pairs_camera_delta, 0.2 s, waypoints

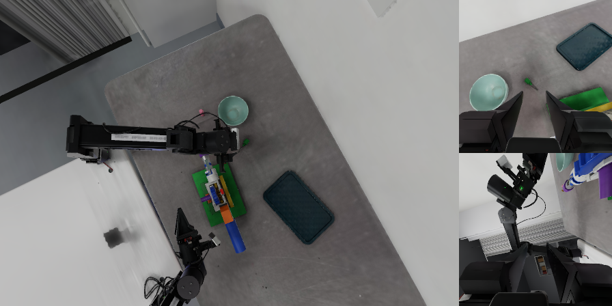R -150 181 692, -25 -97 6, -29 13 95, 36. L 14 -23 797, 58 1 81, 9 99 -8, 42. Camera 936, 0 -11 -99

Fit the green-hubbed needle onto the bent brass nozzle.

R: position x=+0 y=+1 z=+0 rotation rx=+0.0 ry=+0.0 rz=-0.3 grip=-1 | L: position x=+13 y=-6 z=+14 rotation rx=+0.1 ry=-1.4 rz=-12.4 grip=-1
